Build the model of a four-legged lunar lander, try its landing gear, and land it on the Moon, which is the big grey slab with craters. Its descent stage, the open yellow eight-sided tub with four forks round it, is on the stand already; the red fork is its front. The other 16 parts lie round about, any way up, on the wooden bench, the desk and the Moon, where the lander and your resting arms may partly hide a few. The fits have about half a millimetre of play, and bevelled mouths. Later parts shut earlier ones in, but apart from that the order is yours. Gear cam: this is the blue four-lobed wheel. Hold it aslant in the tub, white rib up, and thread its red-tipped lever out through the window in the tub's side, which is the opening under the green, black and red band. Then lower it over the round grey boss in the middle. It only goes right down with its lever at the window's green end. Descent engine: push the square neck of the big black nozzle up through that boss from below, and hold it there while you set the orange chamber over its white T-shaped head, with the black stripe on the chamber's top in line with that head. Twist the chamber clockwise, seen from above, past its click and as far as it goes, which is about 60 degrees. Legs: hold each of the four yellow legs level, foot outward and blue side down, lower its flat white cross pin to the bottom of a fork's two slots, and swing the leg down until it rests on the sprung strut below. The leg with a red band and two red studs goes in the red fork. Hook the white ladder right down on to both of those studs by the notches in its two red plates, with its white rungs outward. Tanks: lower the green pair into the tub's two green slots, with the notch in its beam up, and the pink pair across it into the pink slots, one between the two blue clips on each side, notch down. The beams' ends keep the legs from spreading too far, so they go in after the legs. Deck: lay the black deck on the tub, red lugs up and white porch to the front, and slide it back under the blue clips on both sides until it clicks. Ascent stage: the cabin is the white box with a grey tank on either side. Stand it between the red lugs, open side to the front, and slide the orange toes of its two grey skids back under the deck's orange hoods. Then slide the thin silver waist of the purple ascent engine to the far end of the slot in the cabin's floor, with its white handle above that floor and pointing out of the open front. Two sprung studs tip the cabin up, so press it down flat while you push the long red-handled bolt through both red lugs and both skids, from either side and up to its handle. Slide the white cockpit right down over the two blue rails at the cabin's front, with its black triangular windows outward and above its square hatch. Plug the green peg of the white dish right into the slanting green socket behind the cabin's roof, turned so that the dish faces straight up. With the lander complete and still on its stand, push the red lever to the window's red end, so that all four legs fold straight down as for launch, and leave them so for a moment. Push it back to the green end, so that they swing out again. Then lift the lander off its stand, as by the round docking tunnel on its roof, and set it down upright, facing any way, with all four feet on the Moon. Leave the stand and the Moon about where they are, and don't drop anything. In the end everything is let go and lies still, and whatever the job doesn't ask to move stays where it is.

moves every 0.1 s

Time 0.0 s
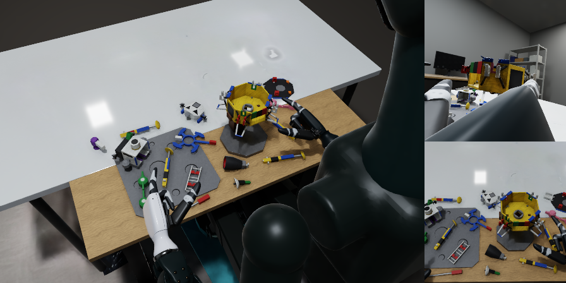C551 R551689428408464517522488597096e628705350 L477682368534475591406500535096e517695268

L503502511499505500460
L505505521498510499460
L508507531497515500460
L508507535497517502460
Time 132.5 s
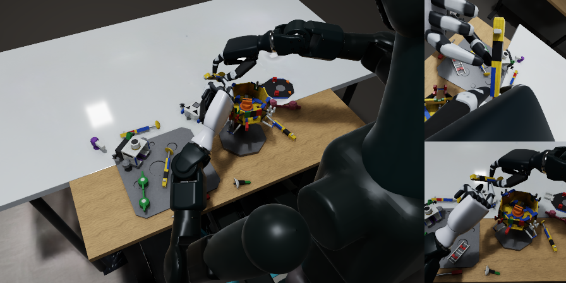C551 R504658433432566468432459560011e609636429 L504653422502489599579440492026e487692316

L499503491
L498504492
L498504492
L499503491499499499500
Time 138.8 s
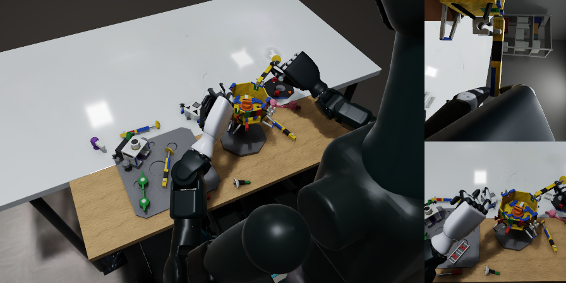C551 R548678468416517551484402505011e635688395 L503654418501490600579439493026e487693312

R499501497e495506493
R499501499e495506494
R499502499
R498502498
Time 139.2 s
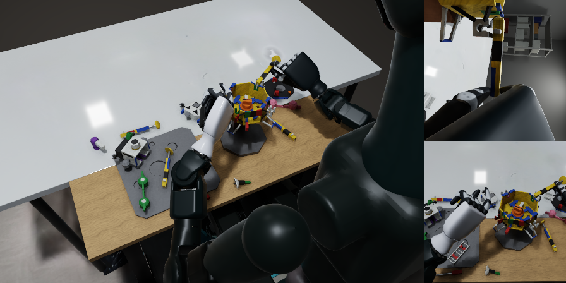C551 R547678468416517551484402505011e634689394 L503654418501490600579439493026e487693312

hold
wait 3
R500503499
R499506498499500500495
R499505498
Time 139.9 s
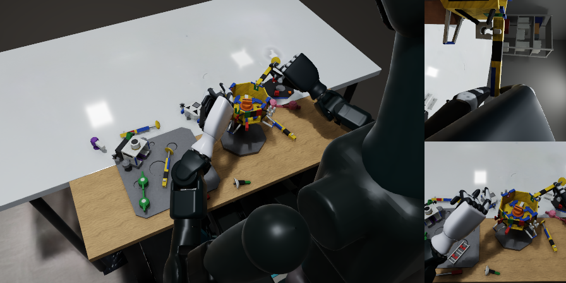C551 R547679467416518551483402506011e633689393 L503654418501490600579439493026e487693312

R500504500
R501504501
R501506501e494505494
R501506501e494506493
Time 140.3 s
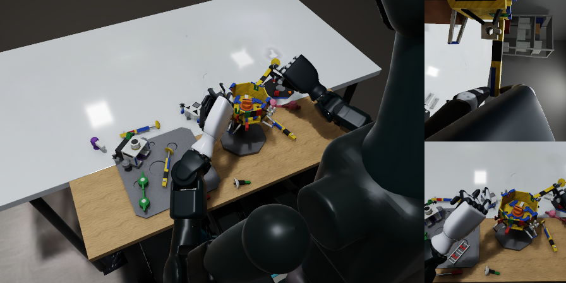C551 R547680468416518551483402506011e633690392 L503654418501490600579439493026e487693312

R500508499
R500508499
R500506500
R500506500
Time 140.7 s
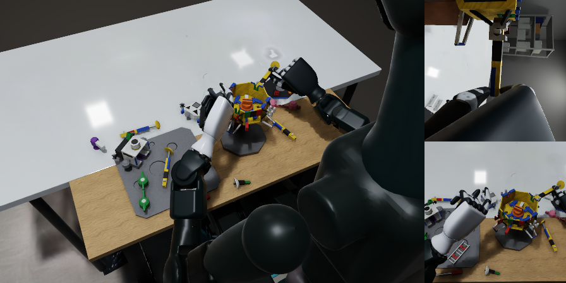C551 R547683467416517551484402506011e631691391 L503654418501490600579439493026e487693312

R500505500
R501504501
R501504501
R501503501
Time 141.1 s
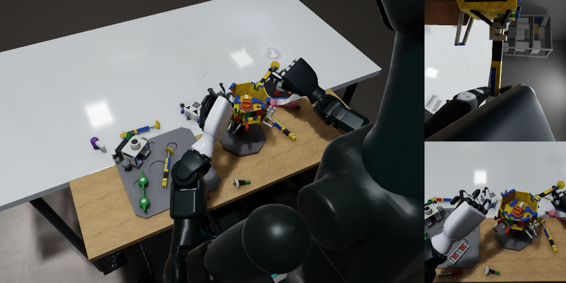C551 R547683467416517551484401506011e631692391 L503654418501490600579439493026e487693312

R501503500
R501503500
R501503500
R500503500
R500500500
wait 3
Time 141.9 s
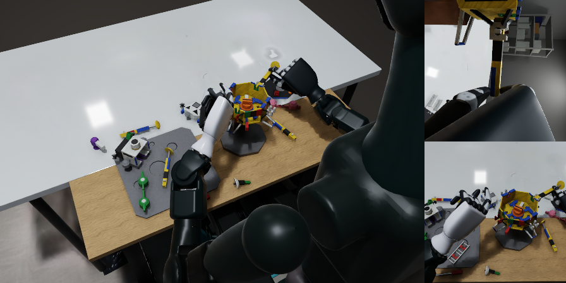C551 R547683468416517551484401506011e631692391 L503654418501490600579439493026e487693312

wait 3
R500500500500500500524
R500500500500500500524
R500500500500500501514
R500497501501500501505
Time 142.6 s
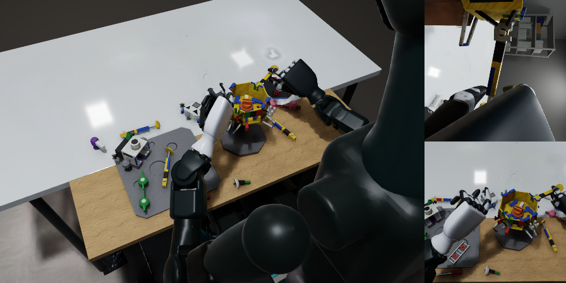C551 R547684467416518551483402507022e631692391 L503654418501490600579439493026e487693312

R500498501499500502500
R500500501497500503500
R500503500494500505500
R499505499492500506500
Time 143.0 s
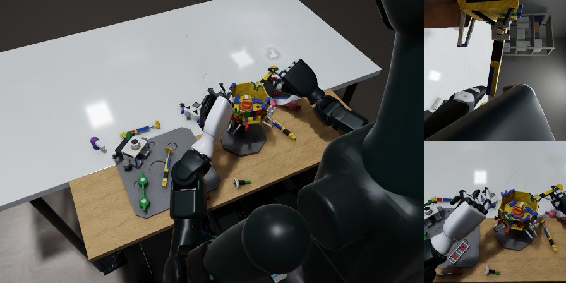C551 R547684468415517551486402510022e631692390 L503654418501490600579439493026e487693312

R499508498490500506500
R498509498489500507500
R498510498488500508500
R498511497487500508500
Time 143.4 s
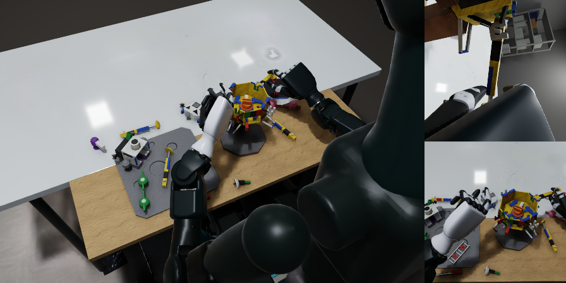C551 R547687467414516548497404526022e629694388 L503654418501490600579439493026e487693312

R498508497492500505500
R498506496493500505500
R498505497490500507500
R498505497492500506500
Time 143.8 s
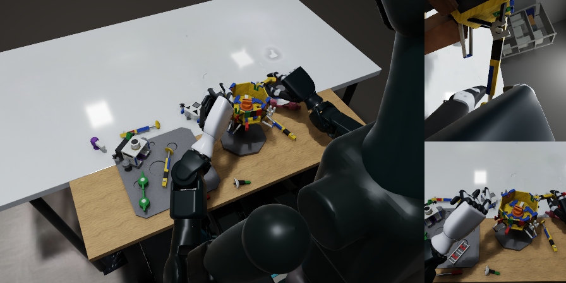C551 R546690466413515546503407537022e627695385 L503654418501490600579439493027e487693312

R497505496493500505500
R497506496491500506500
R498505496491500506500
R498503497495499503500
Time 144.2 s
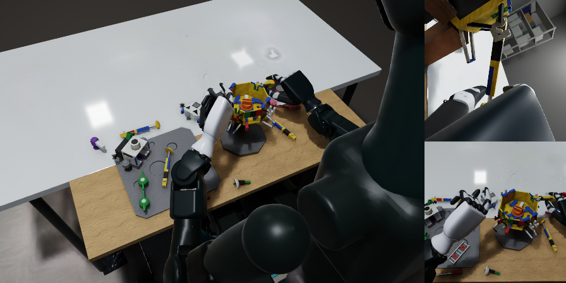C551 R546692465412514544509412546022e626697384 L503654418501490600579439493027e487693312

R499500498
hold
hold
hold
hold
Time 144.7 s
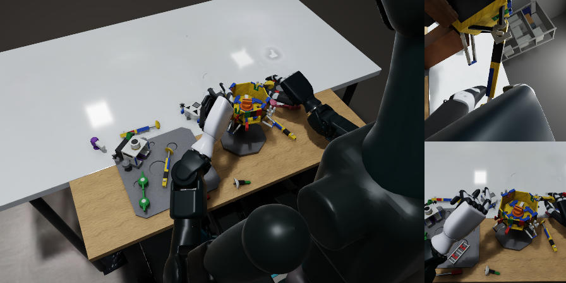C551 R545692465411514544509412547022e625697383 L503654418501490600579439493027e487693312

R500501500498500503500
R499503499495500504500
R497507496491501506500
R496509494487500508500
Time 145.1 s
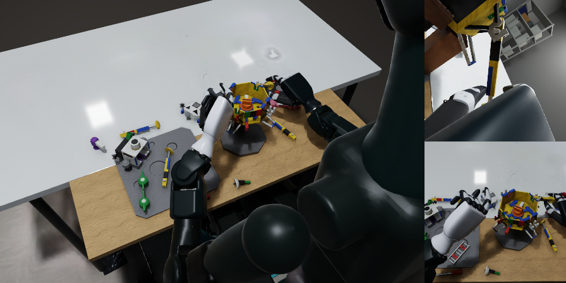C551 R545693465411512543515418555022e624698382 L503654418501490600579439493027e487693312

R495510492486500509500
R495509492487500508500
R494508492487500508500
R495507493488501507500
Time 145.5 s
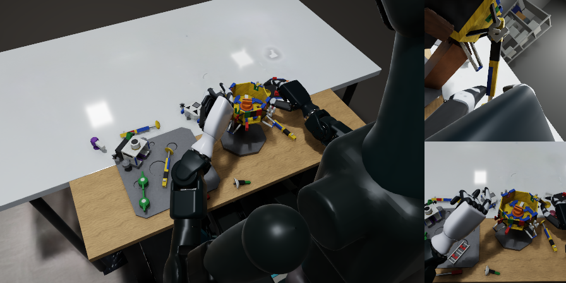C551 R544696462409510541522429567022e622699378 L503654418501490600579439493027e487693312

R496505494491501506500
R497505494492501506500
R497505495491500506500
R497506495490500505500
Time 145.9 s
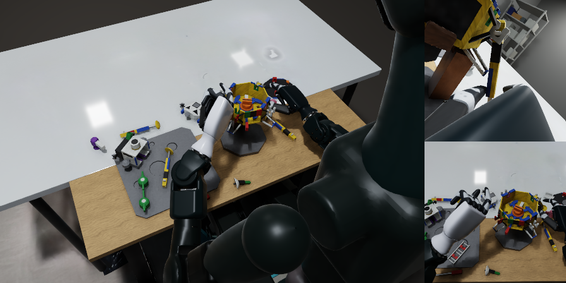C551 R542698460408507539528442576022e619701375 L503654418501490600579439493027e487693312

R498503497495501503500
R499501499
hold
hold
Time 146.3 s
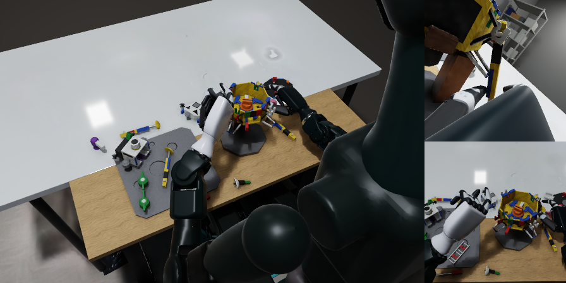C551 R541698459408506539529445578022e619701374 L503654418501490600579439493027e487693312

R504501500500501499507
R507500500500501499507
R512500497500500500505
R514500496
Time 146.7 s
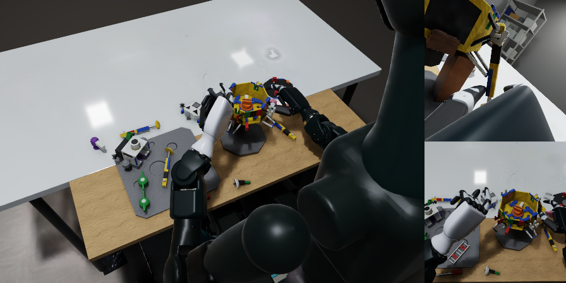C551 R544698458408506540530445578025e620701373 L503654418501490600579439493027e487693312

R512502497
R509501497
R508500497
R509500497
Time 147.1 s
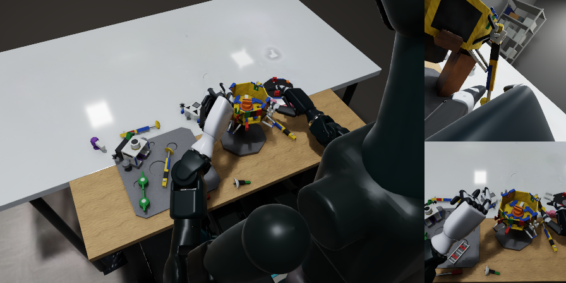C551 R547698457408506540530445578025e623702371 L503654418501490600579439493027e487693312

R509501497
R509501497
R508500497
R506501499
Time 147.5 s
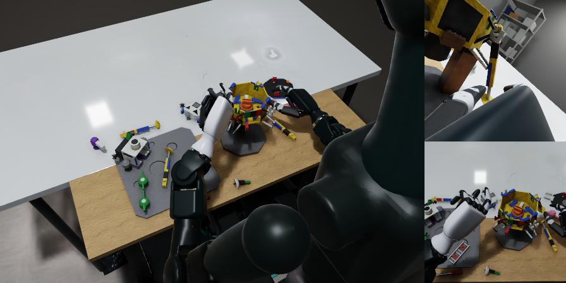C551 R550697456409506540530445578025e625702370 L503654418501490600579439493027e487693312

R503501499
hold
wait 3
L493507504498495495493
L485513508495491490493
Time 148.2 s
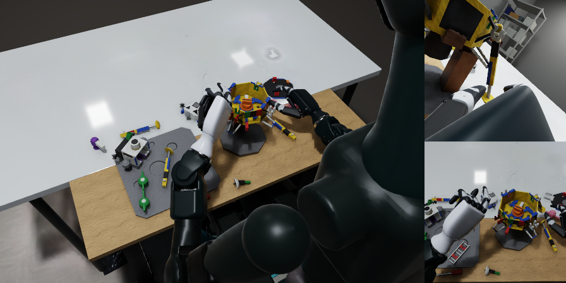C551 R550698456409506540530445578025e626702370 L501655419496492600577436497027e488694312

L481518509493488487500
L480519509493488487500
L478520509494487487500
L476521509494487487500
